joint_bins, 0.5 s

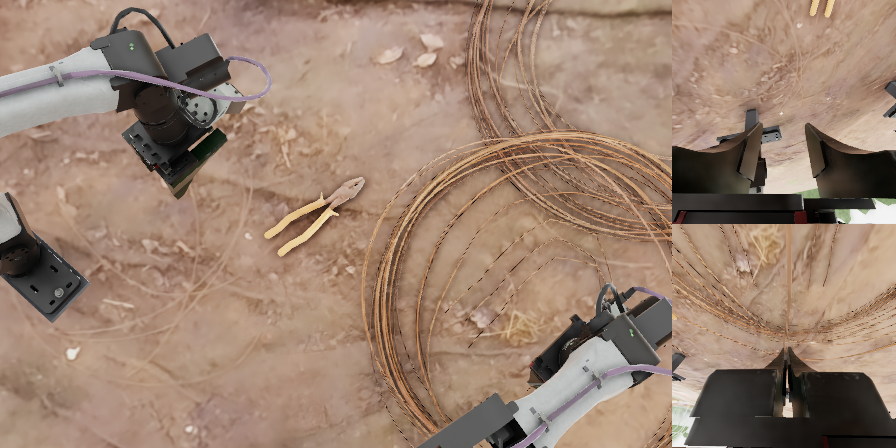R joints -15 121 92 -61 -9 -9, 355 -386 363, 4 14 -99, -11 -98 -15, 0. L joints -20 91 72 -69 9 -14, 224 189 441, -2 -16 -99, -11 -98 16, 60. Camera 68 -258 1570, 22 19 -96, 65 -76 0

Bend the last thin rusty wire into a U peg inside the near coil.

109 177 153 147 128 108 0 128 127 128 128 128 128 176
